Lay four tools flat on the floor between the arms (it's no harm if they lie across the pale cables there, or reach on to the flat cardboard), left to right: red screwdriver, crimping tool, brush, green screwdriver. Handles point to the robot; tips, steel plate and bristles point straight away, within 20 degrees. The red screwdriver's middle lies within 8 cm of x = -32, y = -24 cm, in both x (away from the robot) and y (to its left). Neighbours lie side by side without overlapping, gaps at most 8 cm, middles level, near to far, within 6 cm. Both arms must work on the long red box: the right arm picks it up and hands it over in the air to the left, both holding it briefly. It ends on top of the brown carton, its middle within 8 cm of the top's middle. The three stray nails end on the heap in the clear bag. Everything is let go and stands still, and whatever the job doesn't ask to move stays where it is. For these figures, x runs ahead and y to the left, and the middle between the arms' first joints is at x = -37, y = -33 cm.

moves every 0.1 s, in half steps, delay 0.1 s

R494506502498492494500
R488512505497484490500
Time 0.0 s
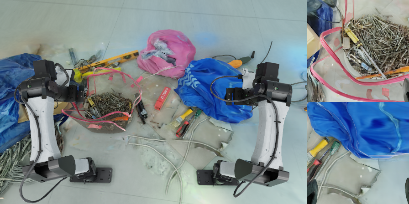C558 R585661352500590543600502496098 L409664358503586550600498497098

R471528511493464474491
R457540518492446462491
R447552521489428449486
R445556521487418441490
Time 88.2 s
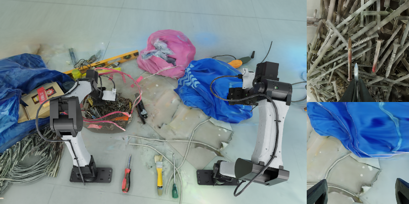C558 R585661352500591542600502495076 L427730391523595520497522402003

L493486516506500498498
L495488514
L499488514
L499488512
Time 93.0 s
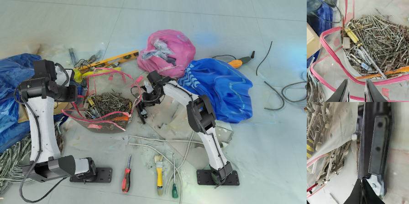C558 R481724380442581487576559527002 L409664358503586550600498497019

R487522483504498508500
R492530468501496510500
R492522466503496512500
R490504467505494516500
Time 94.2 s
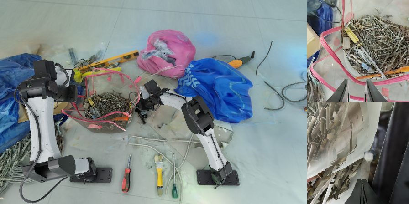C558 R471733379431572493566567533001 L409664358503586550600498497019

R536520500
R556520507
R569520512498496496500
R583520516498498494500
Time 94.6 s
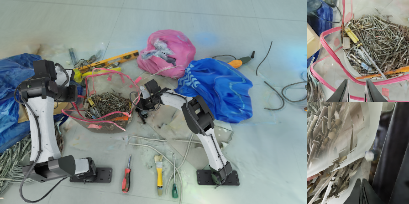C558 R472732379430571491564568535003 L409664358503586550600498497019

R585522518498500492500
R583524518501502490500
R565506513501504488500
R554492507501504486500
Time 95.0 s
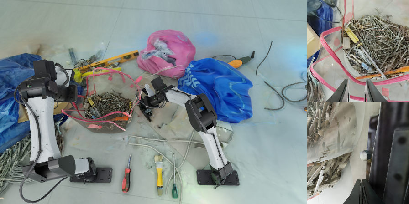C558 R478732381427568489561571536003 L409664358503586550600498497019

R546478506503506486500
R537462512509506488500
R545458518521508479533
R555456521532510470533
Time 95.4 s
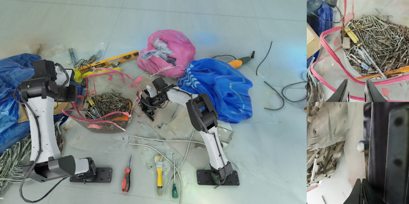C558 R481732379430570485563570532011 L409664358503586550600498497019

R571458526547516444540
R583468520552520425540
R581464518557522415535
R573462518561522413516
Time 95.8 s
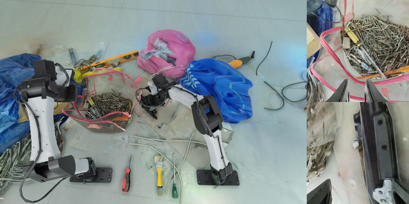C558 R488726381449586502580547538073 L409664358503586550600498497019

R563460523554520429505
R556452531545518446500
R548448535534514466500
R536446532525512481500
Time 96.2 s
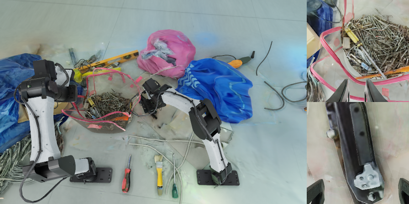C558 R493727380480596521591510540083 L409664358503586550600498497019

R525452519518508491500
R519458511514506495500
R516458509512504497500
R516458507510504497500
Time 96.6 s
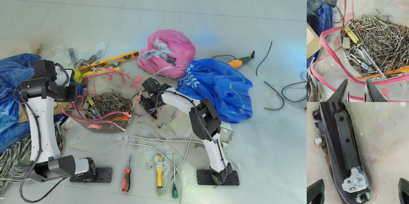C558 R495726383486596526592503538083 L409664358503586550600498497019

R512464505508504498500
R508474504506502500500
R504488502
hold
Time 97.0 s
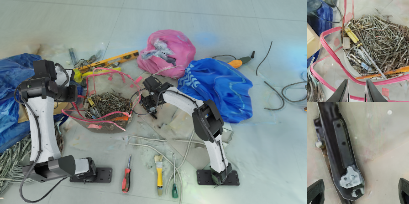C558 R496720384487594531593501537083 L409664358503586550600498497019

R502504498
R502504498
R502504498
R502504498
R500504498
R502504498
R500504498
R500504498
R500504498
R500504498
R500504498
R500504498
R500504498
hold
R500504498
R510510505496494498500
R519518511494490498500
R513522511486476497500
R509524511480464497500
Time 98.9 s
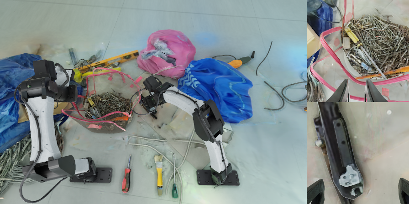C558 R497720383487595529592501539083 L409664358503586550600498497019

R491524516480458499500
R475530519482454501500
R445548513486462503500
R421562514490472503500
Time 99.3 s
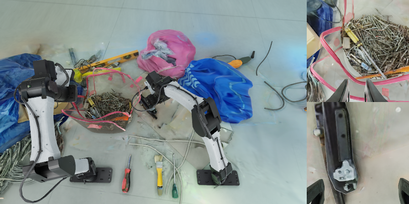C558 R497722385485597517584504554083 L409664358503586550600498497019

R442568507492484502500
R462568494494488502500
R478552493496492502500
R488548495496494500500
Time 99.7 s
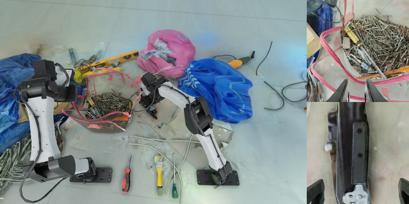C558 R491728386482598513581507559083 L409664358503586550600498497019

R486546501496494498500
R479542511496494498500
R480540509496494498500
R482530505496494500500
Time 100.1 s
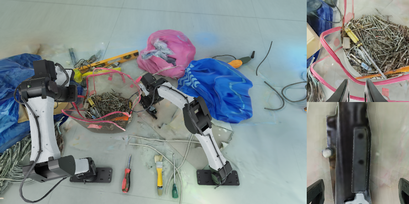C558 R490731387482598513580507559083 L409664358503586550600498497019

R486522501498494500500
R486520501498494500500
R486522501498494500500
R486522501498494500500
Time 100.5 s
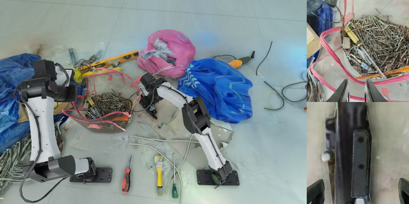C558 R489732388482598512580507559083 L409664358503586550600498497019

R490522497
R492514498
R496504500
hold
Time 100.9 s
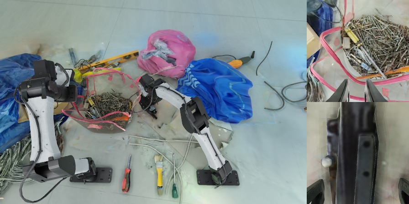C558 R488734388482598511579507561083 L409664358503586550600498497019

hold
hold
R498502500500500500460
R498502500500500500460
R500500500500500500460
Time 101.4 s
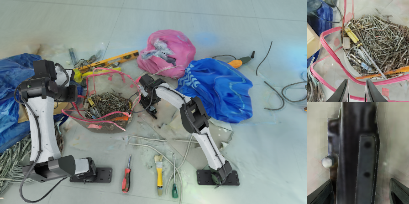C558 R488734388482598511579508561054 L409664358503586550600498497019

R502500502500500500460
R502500502500502500460
R502500502500502500460
R502500502500502500460
